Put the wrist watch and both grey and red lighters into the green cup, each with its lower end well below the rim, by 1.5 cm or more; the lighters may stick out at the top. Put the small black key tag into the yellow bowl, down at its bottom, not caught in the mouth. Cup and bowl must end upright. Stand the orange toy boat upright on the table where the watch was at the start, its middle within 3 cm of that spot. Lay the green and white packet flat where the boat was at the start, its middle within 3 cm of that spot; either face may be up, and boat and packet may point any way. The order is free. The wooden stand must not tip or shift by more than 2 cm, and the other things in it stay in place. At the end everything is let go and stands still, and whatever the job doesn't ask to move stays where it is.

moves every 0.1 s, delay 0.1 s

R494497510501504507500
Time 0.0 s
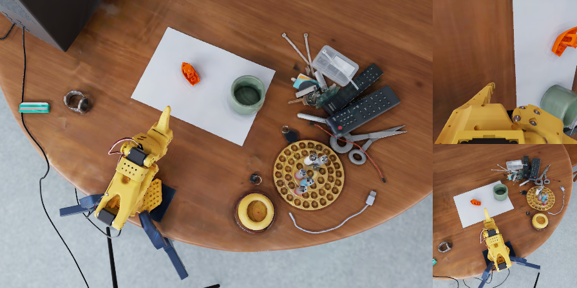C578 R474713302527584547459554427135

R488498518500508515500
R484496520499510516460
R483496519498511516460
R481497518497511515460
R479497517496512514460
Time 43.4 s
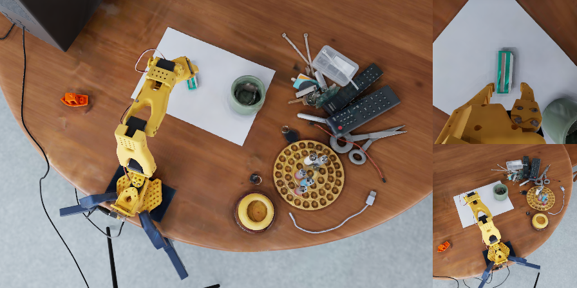C578 R483710335514595529407522472034

R528483493502493492492
R530483490500492491492
R531482490500492491494
R530486487498492491500
R531489484497492491500
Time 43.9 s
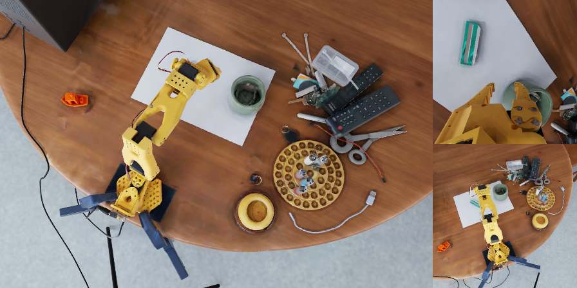C578 R498702330523592531416535458026

R528491485497493492500
R527493483497493491500
R529495480496492490500
R528496481496493491500
R526496480495493491500
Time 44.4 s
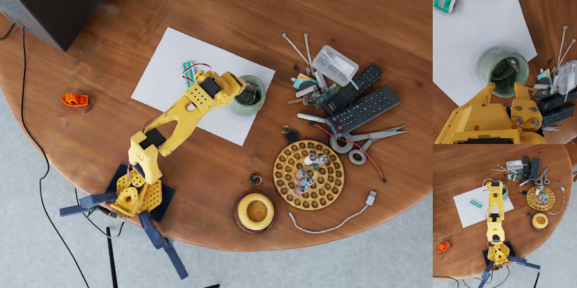C578 R513697320533590528430544443026

R526499476494492491500
R524499478495494491500
R522500476494494492500
R522501472492493492500
R520501474492494493500
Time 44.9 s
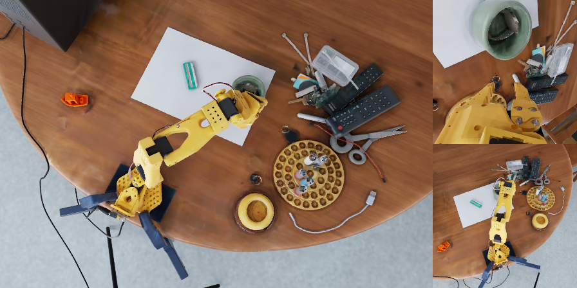C578 R525696308544587523447546429026

R518501474492494493500
R519500471491494492500
R517499473492495493500
R515500472491495494500
R515499468489494493500
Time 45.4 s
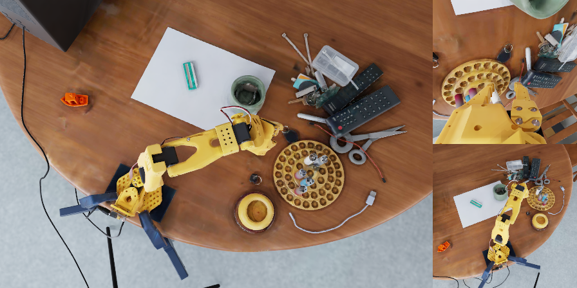C578 R533697294551585515461538416026

R513499471490495494500
R510499475492496495500
R508499477492496496500
R507500480493497497500
R506500484495498497500
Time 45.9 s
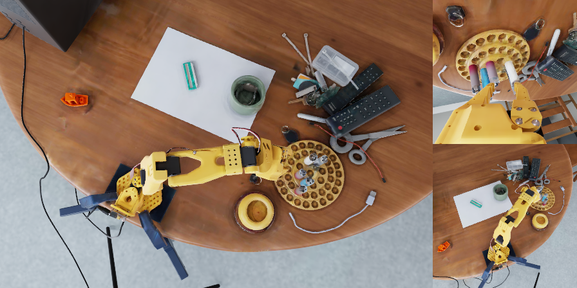C578 R538696280557582506472526408026

R506499487496499497500
R505499489496499498500
R505502493
R506505497
R506506499
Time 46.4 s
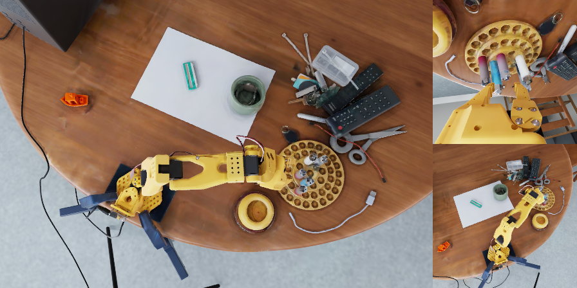C578 R539697276558581503475521406026

R506505500
R506504501500499498500
R504502500
R502501499
R502501499
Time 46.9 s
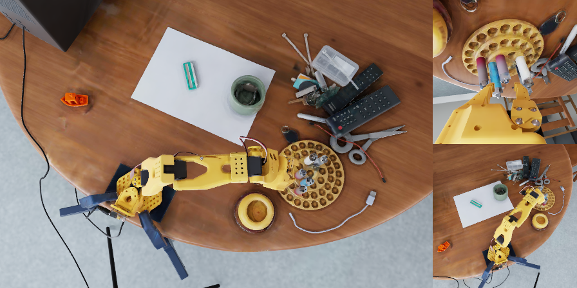C578 R541699276559581503475521406026

R502500500
hold
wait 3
R507507500
R512513500
R511512500
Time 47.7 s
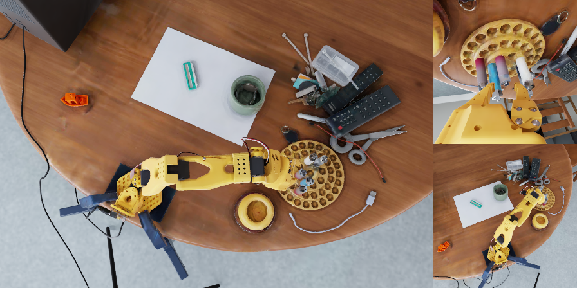C578 R543702276559581503476521405026

R509508500
R507506500
R505505500
R503501504500499500500
R501499508500498500500
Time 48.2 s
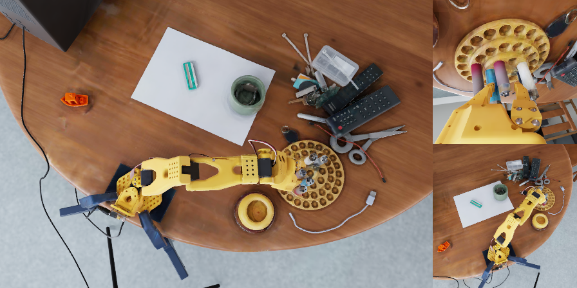C578 R547706276559581503476521405026

R501498505500498499483
R500500503500499500483
R500500501500500500490
R500500501500500501492
R500500501500500501492
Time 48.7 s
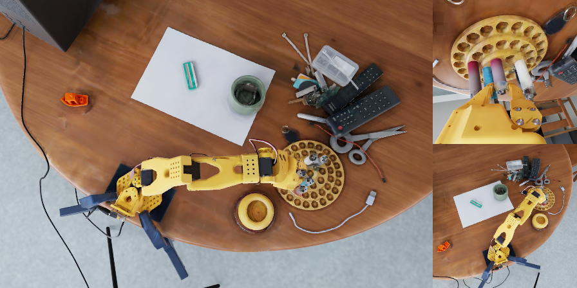C578 R547705277560580503477522405017

R499500501500500500493
R499495501
R500491501
R500488501
R500485501
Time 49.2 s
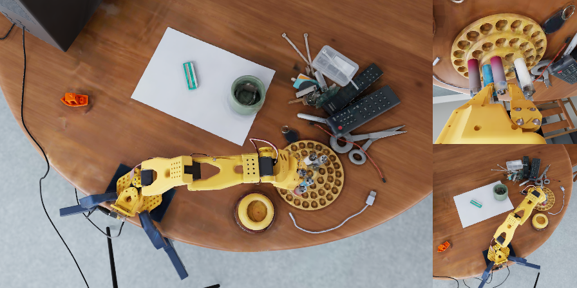C578 R547703277560580503477521405017

R494482501
R490477500
R494482500
R497496500
hold
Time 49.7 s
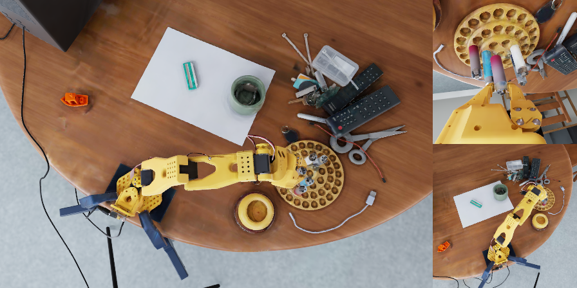C578 R545696277561579503477522405017

hold
hold
hold
hold
hold
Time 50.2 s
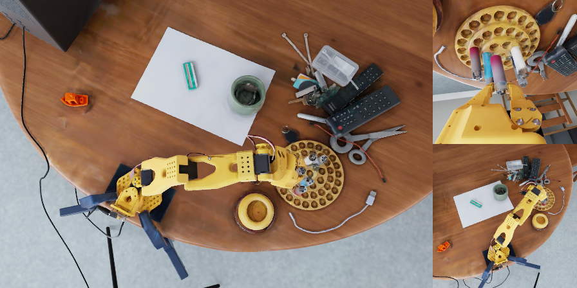C578 R545696277560580503477521405017

hold
R496496515500495501490
R492493529500490501490
R495493524500492499490
R494494521500493499490
R490495529500490500490
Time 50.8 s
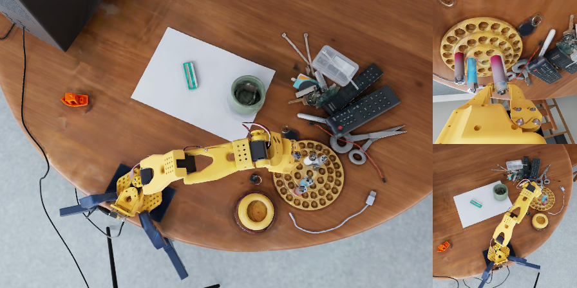C578 R542695286558581509486521403017

R489493533500488499490
R488496530500489500490
R486496532500489500490
R488498525500491500490
R486500524500491500490
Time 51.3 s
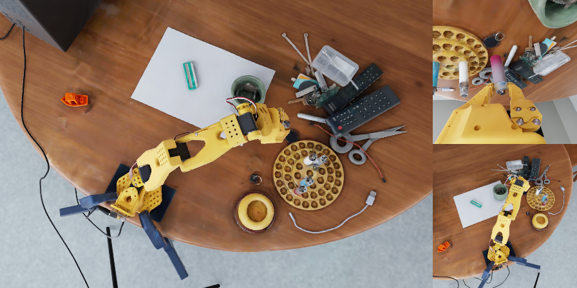C578 R536692302556581521506521402017

R483500528500489500490
R489500518500493500490
R489499516500493499490
R483499524500490499490
R479500528500488499490
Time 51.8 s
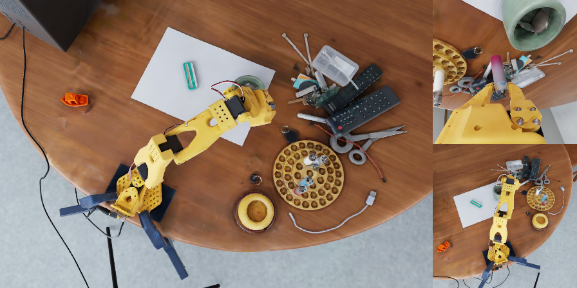C578 R528692313550582528521520404017

R479500525500489499490
R476499525500488500490
R477499524500489500490
R488514513501494499490
R497526503
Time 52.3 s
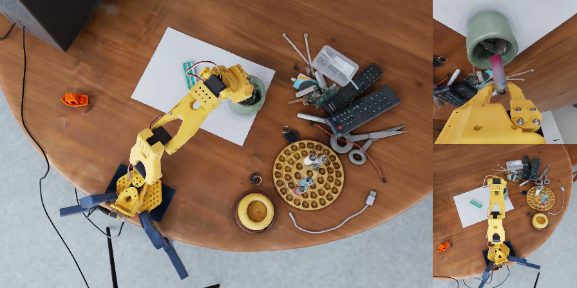C578 R516693326543582538541519411017

R499522499
R501515499
R501515500500500500490
R500515500
R501513500
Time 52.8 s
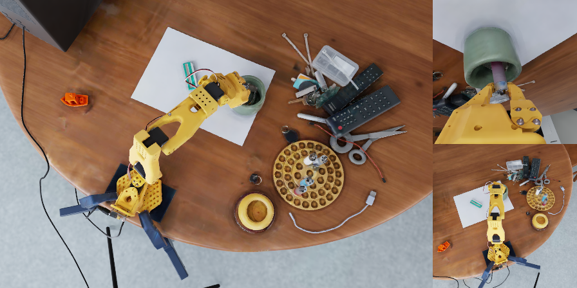C578 R515702326543582538542519411017

R501511500
R501510499
R500508499
R502506502
R505504504501500499490
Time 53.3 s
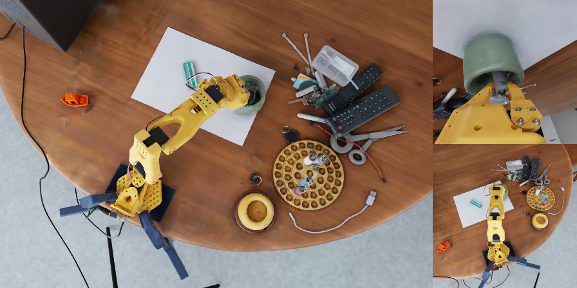C578 R515706326543582538542520411017

R505504503
R506501503
R504502502
R503500501
R502499501
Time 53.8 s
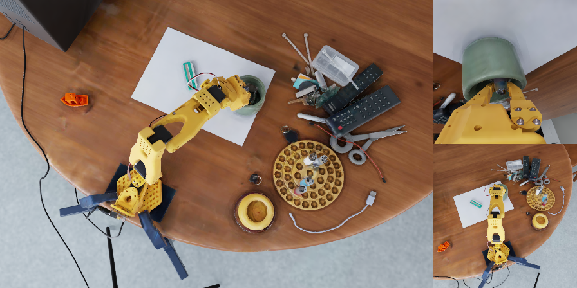C578 R516708327543582538542519411017

R502499501
R502499501
R502499501
R502500501
R502500501
R502499501
R502499501
R502499501
R502499501
R502500501
R502500501
R502499501
R502499501
R502499501
R502499501
R502500501
hold
R502499501
R502499501
R502499501
R502499501
R502500501
R504500499500502500514
R507500497501503500510
R506500498501502500507
R504501498
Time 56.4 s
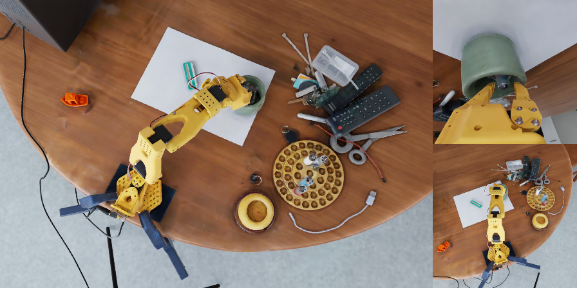C578 R517708327544581539542520411026

R498492494
R492485490500501501500
R490482490
R490483491
R494490494
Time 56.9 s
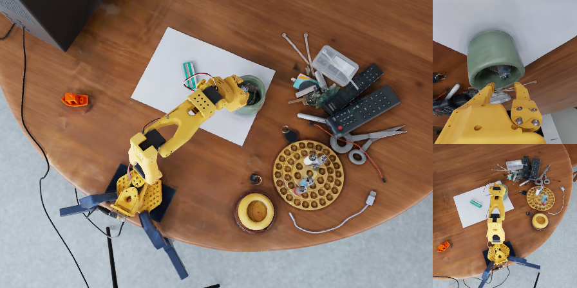C578 R514702324544581538541520411026

R499499498
R500502500
hold
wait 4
R511499489498501498500
R522499478495502496500
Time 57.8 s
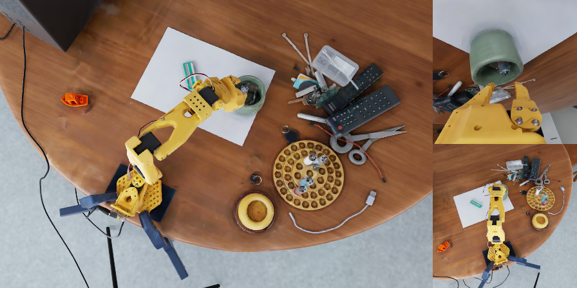C578 R514700323545581538541519411026

R520499479496503497500
R518498480496502497500
R520499474494502496500
R521498473495503496500
R519498473494502497500
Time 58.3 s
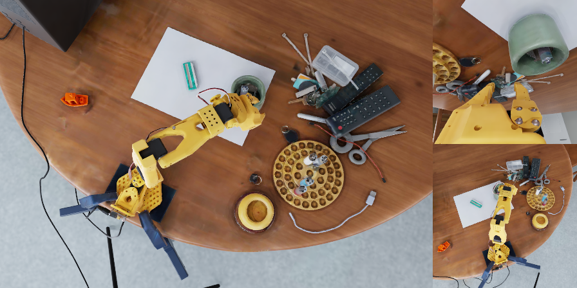C578 R524699310552581528538508408026

R518498470493502497500
R517498471494503497500
R515499470494503498500
R514498468494502498500
R512498469494502498500
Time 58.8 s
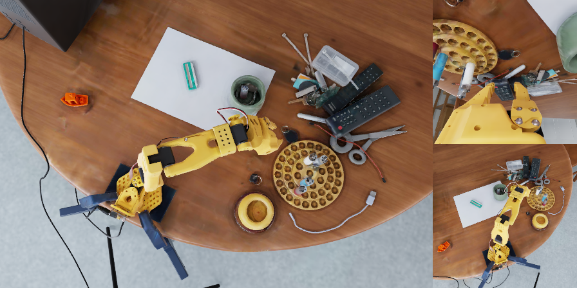C578 R533698295557581516534495406026

R510498468494502498500
R509499466493503499500
R509499467494503499500
R506498471494502499500
R504498475495502499500
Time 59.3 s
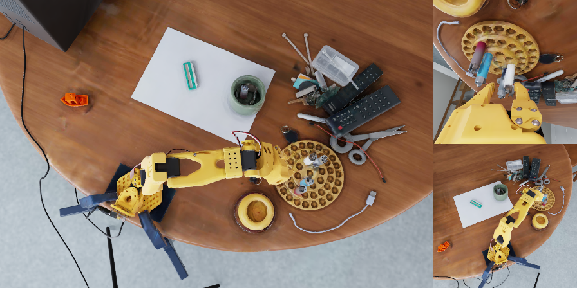C578 R538697278560580504530483406026

R503499480496502500500
R502500483496501500500
R502499486497501500500
R502499488
R501500492
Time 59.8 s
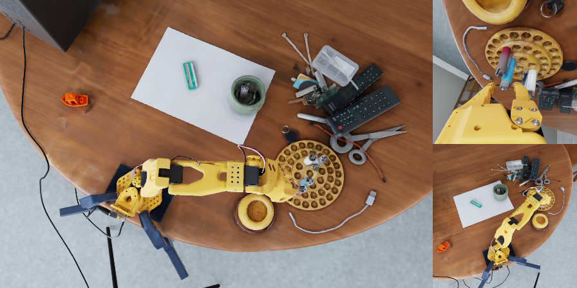C578 R539696269560580498528477407026

R503503497499500499500
R505505499
R504507499
R505505499
R506504500
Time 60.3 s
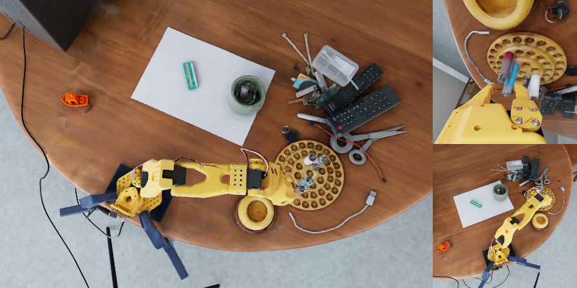C578 R540699268558581497528477407026

R504502500
R502500500
hold
hold
hold
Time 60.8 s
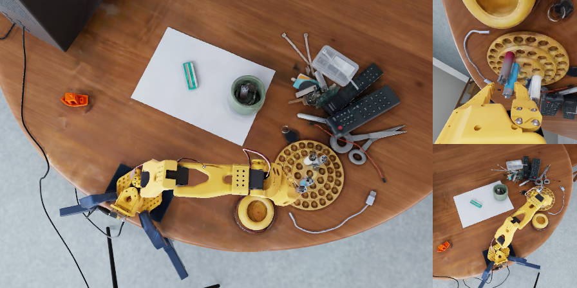C578 R541700267558581497528476407026

hold
hold
hold
R505506500
R510512499
R510512500
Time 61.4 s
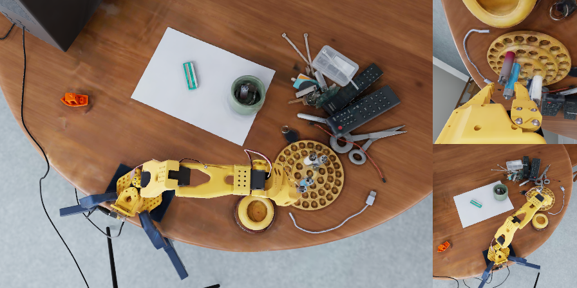C578 R542701267559581497528476407026

R509509500
R507507499
R505506499
R502502504500498499500
R499501508
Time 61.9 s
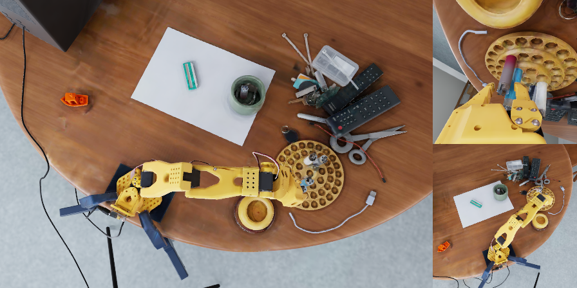C578 R546705267560580497528476407026

R499501506500498501483
R500499503500499500483
R500500501500500500490
R499500500500500500493
R499500500500500501493
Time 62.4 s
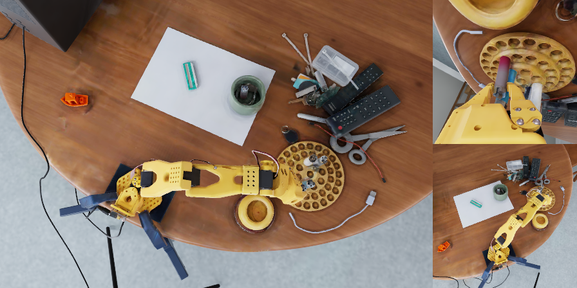C578 R546707269559581498530476408016

R500499500500500500493
R500496500
R499493500
R499489500
R499485500
R495479500
R491473499
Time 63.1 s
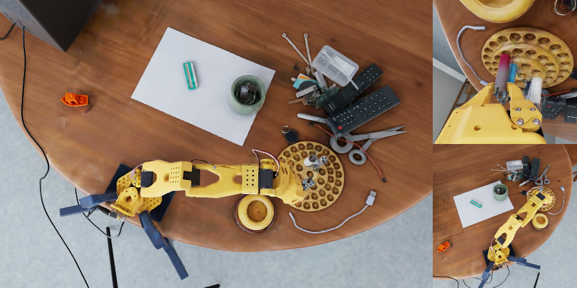C578 R545703269558581498530476408016

R495481499
R499493500
hold
hold
hold
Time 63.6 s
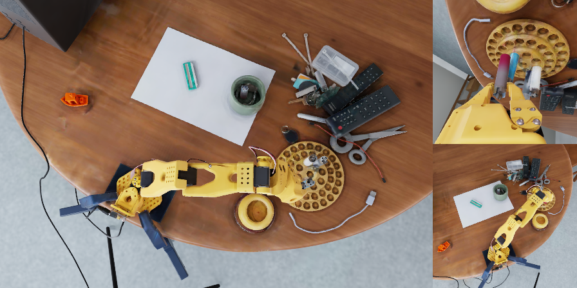C578 R544697269560580498529476408016

R497497515500495500490
R494496530500490500490
R494498530500490501490
R493498527500491501490
R490497532500489500490
R489497534500488500490
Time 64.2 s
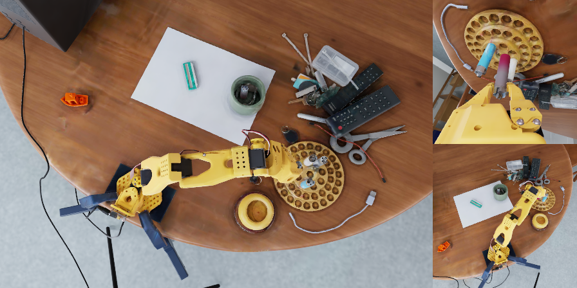C578 R540695281558581507543476413016

R488498531500489501490
R486497532500488501490
R485497531500488501490
R483497529500488500490
R481497529500488500490
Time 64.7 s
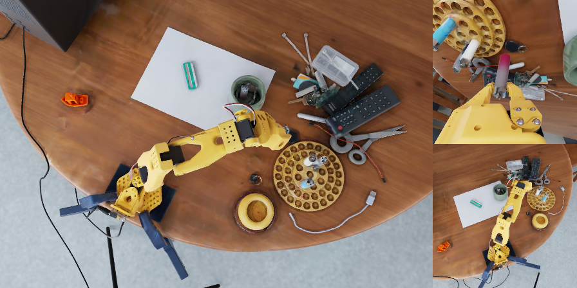C578 R534693298556581519561476424016

R482498528500488501490
R480497527499488501490
R477497527499488501490
R478497524499489501490
R476498522499489501490
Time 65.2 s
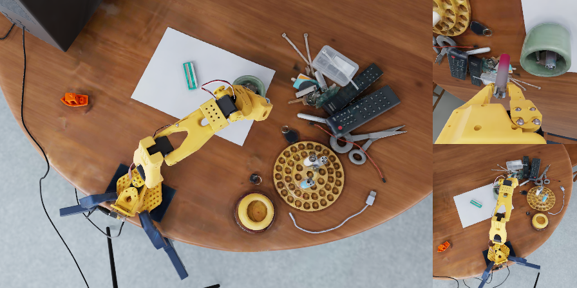C578 R524691313551581530576475439016

R473497523499487501490
R476498520499489501490
R488511510500494500490
R497521503
R499518500
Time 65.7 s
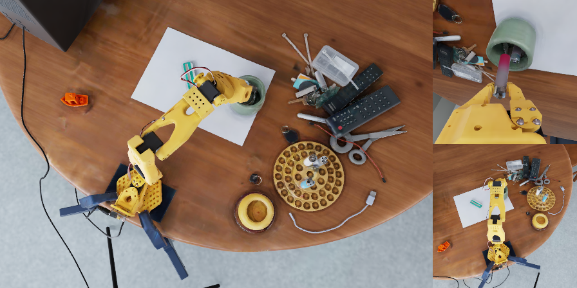C578 R514693322544582537585475453016

R498513502
R498512504
R497513504499498501490
R497512503
R498508502
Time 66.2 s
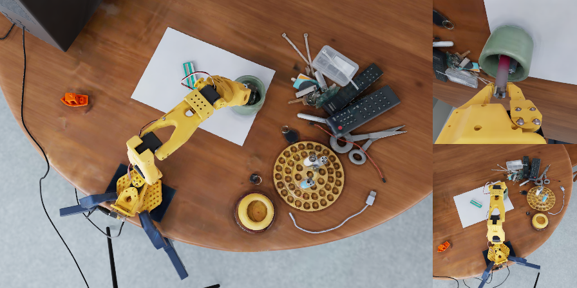C578 R514699323544581538585475454016

R498507501
R499508501
R499510500
R498508500
R499506500
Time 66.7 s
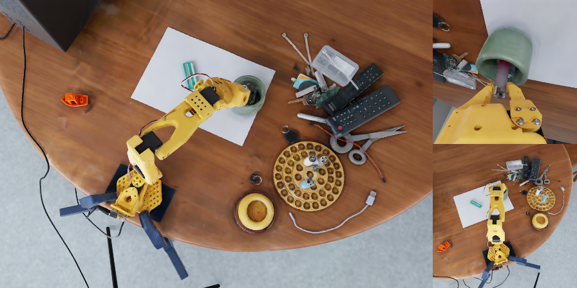C578 R513701323545581538585475454016

R501506500
R500505500
R499503500
R499503500
R499503500
R499502500
R499502500
R499502500
R499502500
R499502500
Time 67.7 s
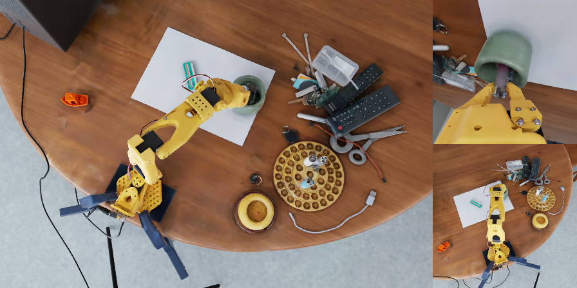C578 R514703323544581538585475454016

R499502500
R499502500
R499502500
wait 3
R500503499500501500514
R501504499500501500510
R502502497500501500508
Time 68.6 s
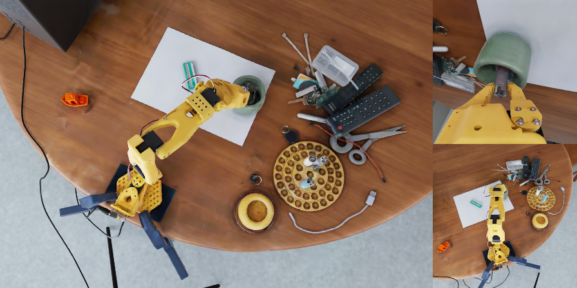C578 R513703323544581538585475454021

R504502495500503501500
R499492493
R493482491
R490479490
R490480491500500500500
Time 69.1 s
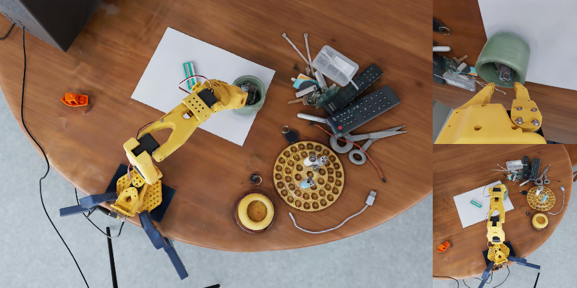C578 R512700321544581538585475454026

R494489494
R498497498
hold
hold
R500499498
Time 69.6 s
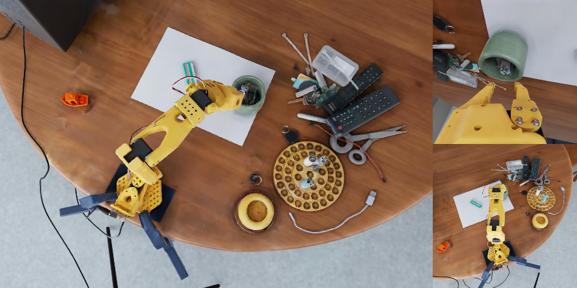C578 R510696319544581538585475454026

R500499498
hold
hold
R504501492503508502500
R508503485505516504500
R510505481506520505509
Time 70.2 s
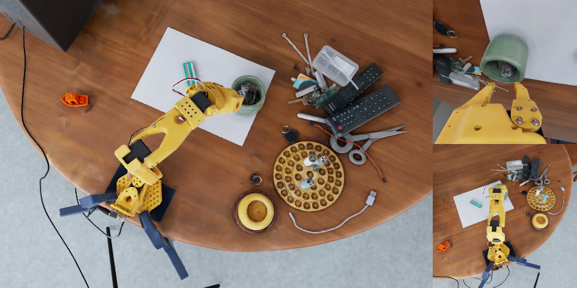C578 R510697317544582536583478448026

R509505481506519504509
R508505481506518504506
R507506482506519505500
R507505482506518504500
R507505482506518503500
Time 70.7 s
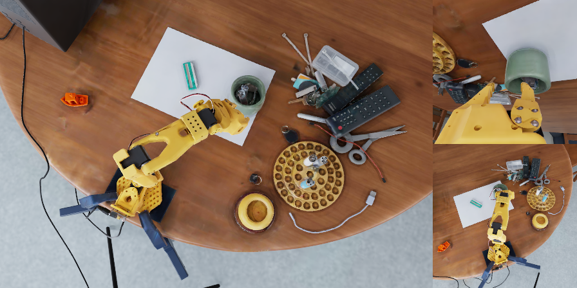C578 R514700307547584528562492422034

R506505482506518503500
R505506482506518504500
R504506482506518503500
R503505481506518503500
R503505481506519503500
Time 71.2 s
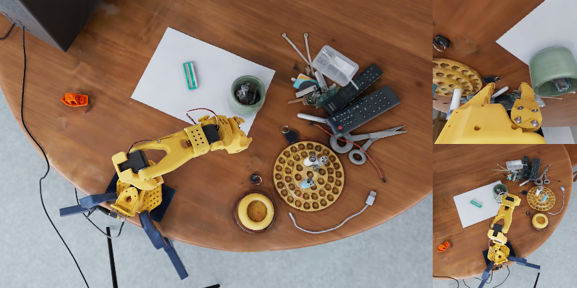C578 R516704298549585521533504406034

R503505482506518502500
R502506482506518502500
R501505482507519502500
R501505482506518502500
R501505482506518502500
